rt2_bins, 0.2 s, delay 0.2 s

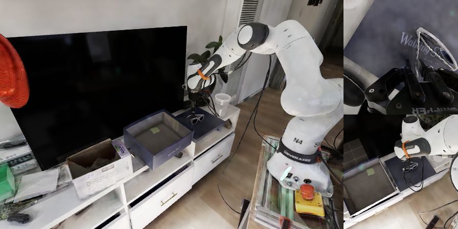R 554 -345 72, -9 0 -100, -34 94 3, 22. Camera 156 681 736, 41 -74 -53, -86 -50 3

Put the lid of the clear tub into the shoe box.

0 100 109 156 127 122 128 173
